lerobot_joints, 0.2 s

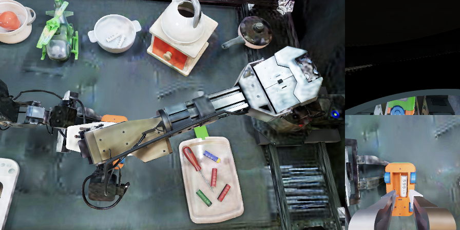R joints 17 38 -36 -18 96 -67, -85 26 133, 34 -5 -94, -10 -99 2, 20. L joints -7 25 58 -7 -59 11, -35 59 14, -4 -91 -41, 98 -11 16, 22. Camera -253 3 713, 33 -18 -92, -7 -98 17
{"right_j1.pos": 17.0, "right_j2.pos": 38.4, "right_j3.pos": -36.3, "right_j4.pos": -18.4, "right_j5.pos": 96.0, "right_j6.pos": -67.1, "right_grip.pos": 32, "left_j1.pos": -7.0, "left_j2.pos": 25.2, "left_j3.pos": 58.0, "left_j4.pos": -6.7, "left_j5.pos": -59.1, "left_j6.pos": 11.5, "left_grip.pos": 36}

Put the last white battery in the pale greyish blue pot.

{"right_j1.pos": 18.0, "right_j2.pos": 39.5, "right_j3.pos": -36.2, "right_j4.pos": -19.5, "right_j5.pos": 95.3, "right_j6.pos": -65.4, "right_grip.pos": 31, "left_j1.pos": -7.0, "left_j2.pos": 25.2, "left_j3.pos": 58.0, "left_j4.pos": -6.7, "left_j5.pos": -59.1, "left_j6.pos": 11.5, "left_grip.pos": 0}
